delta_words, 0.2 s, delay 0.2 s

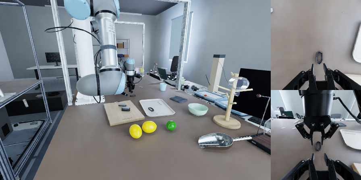R -96 428 1202, 73 57 38, 45 0 -89, 42. L -47 410 1235, 0 100 0, 45 -1 -89, 40. Camera 464, 0 31 95, 100 0 0

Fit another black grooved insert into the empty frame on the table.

R right 0 close 1 L left 3 up 31 away 9 tipaway 0 open 1
